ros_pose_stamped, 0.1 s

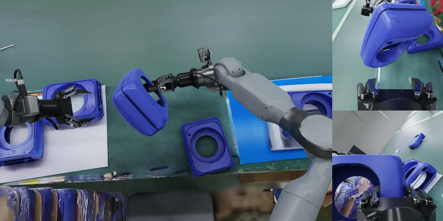R 546 74 212, -10 99 -13, 64 -4 -77, 49. L 460 222 291, 27 -63 -73, -96 -11 -26, 74. Camera 182 14 1045, 32 -2 -95, -5 -100 0
right_pose: {position: {x: 0.5459, y: 0.0741, z: 0.2119}, orientation: {x: -0.695, y: -0.287, z: -0.188, w: 0.633}}
right_gripper: {position: 0.0491}
left_pose: {position: {x: 0.4605, y: 0.2217, z: 0.2910}, orientation: {x: 0.662, y: -0.651, z: 0.343, w: 0.139}}
left_gripper: {position: 0.0736}

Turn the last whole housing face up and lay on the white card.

right_pose: {position: {x: 0.5365, y: 0.0779, z: 0.2236}, orientation: {x: -0.674, y: -0.221, z: -0.187, w: 0.679}}
right_gripper: {position: 0.0074}
left_pose: {position: {x: 0.4379, y: 0.2029, z: 0.3100}, orientation: {x: 0.640, y: -0.640, z: 0.392, w: 0.165}}
left_gripper: {position: 0.0738}
